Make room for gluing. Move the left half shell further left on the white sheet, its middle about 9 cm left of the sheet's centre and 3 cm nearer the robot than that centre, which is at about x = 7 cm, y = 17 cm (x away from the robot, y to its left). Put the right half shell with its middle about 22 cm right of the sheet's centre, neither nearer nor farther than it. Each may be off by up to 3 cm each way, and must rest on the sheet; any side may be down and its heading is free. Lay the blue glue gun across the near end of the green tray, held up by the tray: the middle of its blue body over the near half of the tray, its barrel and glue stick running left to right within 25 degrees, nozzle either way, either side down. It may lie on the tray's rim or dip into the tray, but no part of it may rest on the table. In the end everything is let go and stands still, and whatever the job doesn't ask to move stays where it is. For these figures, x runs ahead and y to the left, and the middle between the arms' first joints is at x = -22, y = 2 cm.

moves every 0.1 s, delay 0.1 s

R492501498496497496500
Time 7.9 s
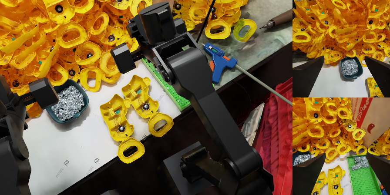C571 R498646340466567566588498548086 L425643302467563570590500544086

R484502495493494493500
R477504483490491488500
R473506473489490484500
R480509453491489487495
R490510439494488492495
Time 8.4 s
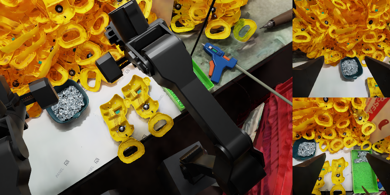C571 R489649329473582550578488561083 L425643302467563570590500544086

R511513436496491497500
R525514438497492501500
R540519448496497500500
R545521454496500498500
R551524466495504496495
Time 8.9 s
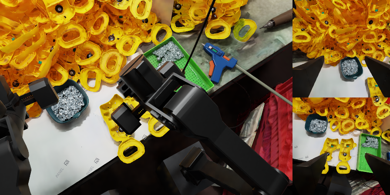C571 R503656300471586542572491569081 L425643302466563570590500544086

R554525474494506494495
R546521486495505494500
R536515492496503496500
R528511499497502497500
R525510501497502498500
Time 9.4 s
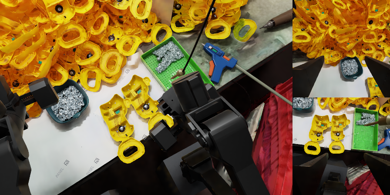C571 R525665294481591536577491564076 L425643302466563570590500544086

R523510503497500498500
R524509504497501499500
R527509508497499499500
R531510512497499499500
R539512523496497500495
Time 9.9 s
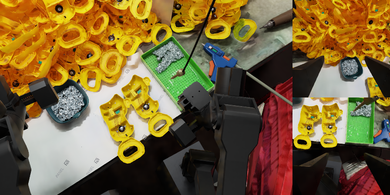C571 R538669298482593532577492563076 L425643302466563570590500544086

R546515532495495501495
R549516540496493501500
R547516544496491501500
R544519547496491500500
R544521548496491498500
